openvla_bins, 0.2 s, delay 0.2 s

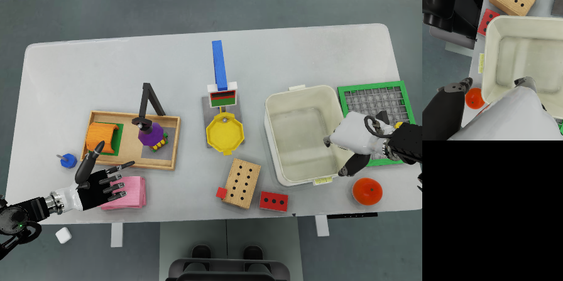R 293 39 743, -4 46 89, -26 -86 44, 60, tips 42 85 228, 50 164 224, 11 109 168, -6 123 161, -22 138 155. L -212 51 788, 76 -64 -10, 46 42 78, 91, tips -66 62 229, -74 177 215, -16 105 170, 1 120 164, 17 134 159. Camera 869, -5 -29 -96

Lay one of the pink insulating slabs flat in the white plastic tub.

128 128 128 128 128 128 161 128 128 128 128 128 128 128 128 128 128 128 128 128 128 128 119 130 127 144 113 145 255 128 128 128 128 128 128 128 128 128 128 128 128 128 128 128
